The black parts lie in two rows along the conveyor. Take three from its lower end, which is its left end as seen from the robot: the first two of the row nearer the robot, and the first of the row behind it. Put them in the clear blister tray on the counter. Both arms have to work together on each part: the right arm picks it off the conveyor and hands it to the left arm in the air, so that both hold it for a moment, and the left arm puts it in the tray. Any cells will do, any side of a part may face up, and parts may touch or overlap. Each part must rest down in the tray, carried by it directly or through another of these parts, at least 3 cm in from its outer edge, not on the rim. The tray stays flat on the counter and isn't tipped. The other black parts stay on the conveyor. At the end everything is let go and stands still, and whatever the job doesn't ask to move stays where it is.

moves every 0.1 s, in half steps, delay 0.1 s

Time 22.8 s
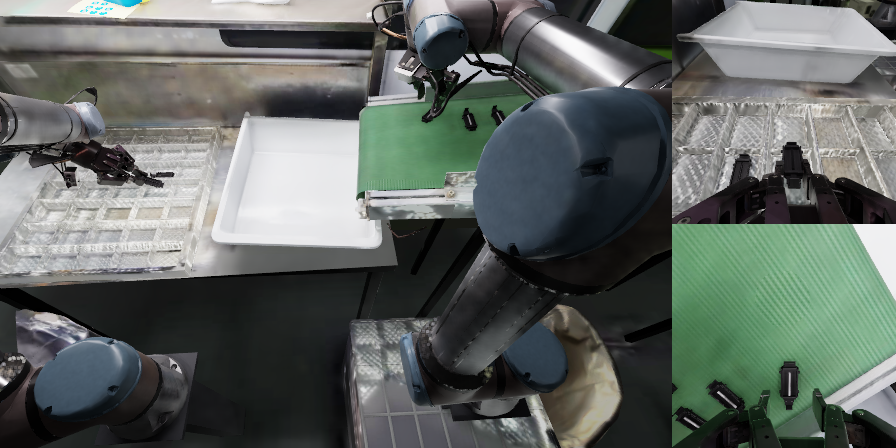C555 R563616429534591523427510568048 L369672409568573503505500400022

R515568503 L503556500
R510550503 L503542500
R506536502 L503532500
R504524501500498500460 L503520500500500500514
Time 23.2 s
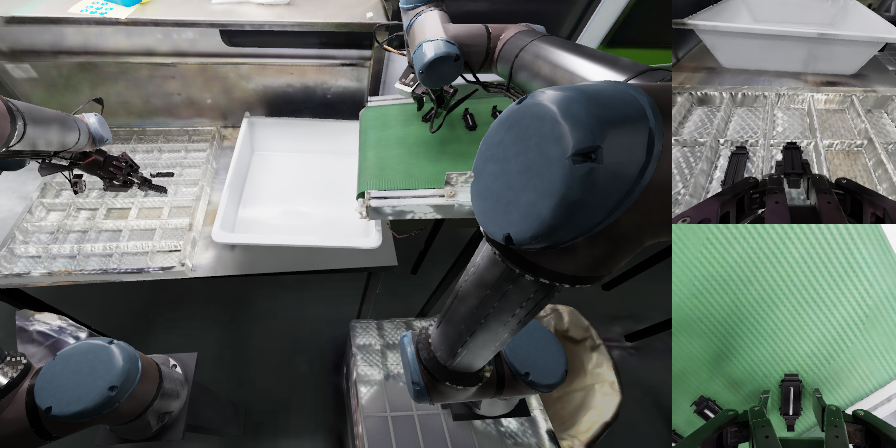C555 R564624429534591523427510568048 L370679409568573503505500400022

R502514501500498500460 L501512498500500500513
R502508501500498500460 L501506498500500500513
R502504501 L501502498500500500513
R496484499500500500465 L504488498500500500513
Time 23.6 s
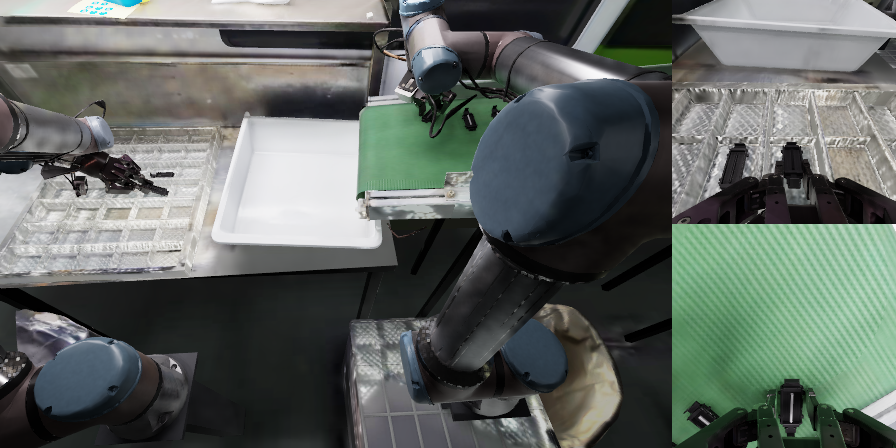C555 R565626429534591524426510567028 L370680409568573504505500400029

R490466497500500500479 L506472499
R455432484503484500479 L519434501
R421400472507466498479 L532396504
R380402457510440497490 L557364507500504500515
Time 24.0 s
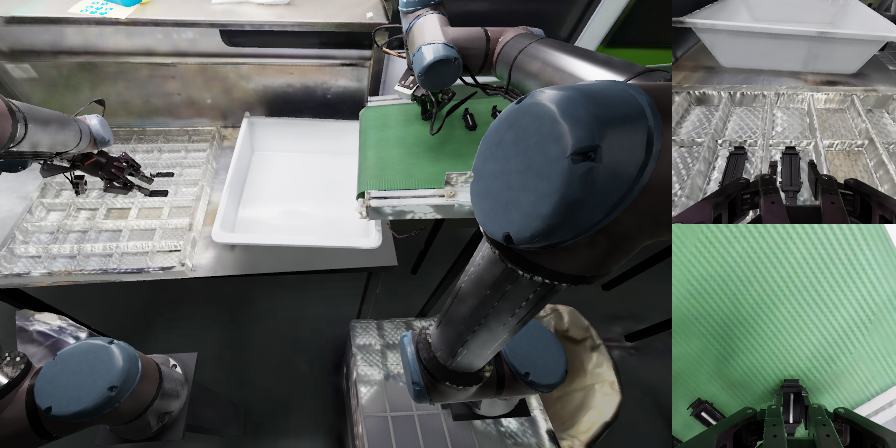C555 R563623429534591524425510566021 L370678409568573503505500400035

R350414448514416498490 L579342511500508500515
R335440444516400499490 L603334511500514500515
R330464441517390500490 L622334512500518497515
R334482443518384503490 L638340511500522497506
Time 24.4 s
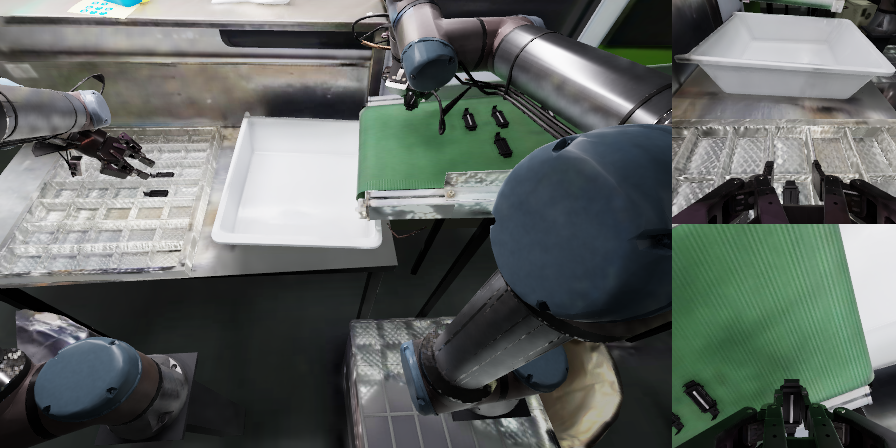C555 R547613423525589537409508541021 L379661410568573501502500400047

R337494445519382504490 L649346512500524497500
R342504449518382506490 L658354511500526497500
R345508451517382507490 L666360510500526497500
R345514454517380510490 L672368509500526497500
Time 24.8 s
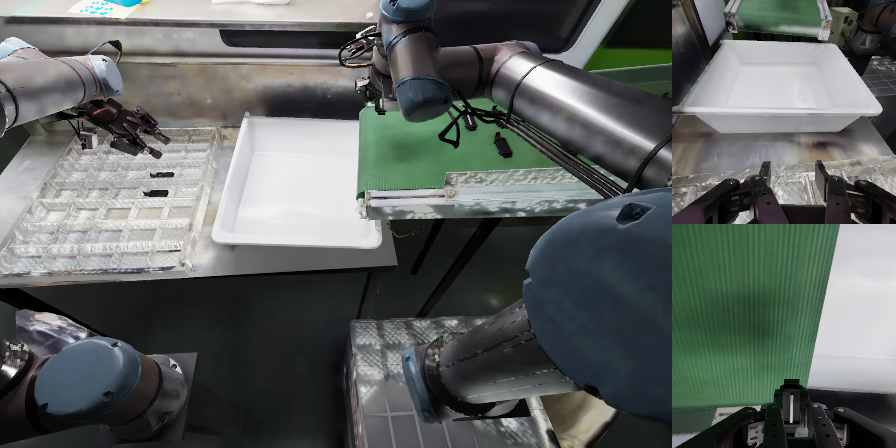C555 R528613417501587550400505494021 L396643412569572494492499400050

R345516454516380512490 L677376508500526497500
R341518456515380513490 L682384504501526498500
R340520455514382515490 L685390501501524498500
R329522457511382515490 L687400495501522498500
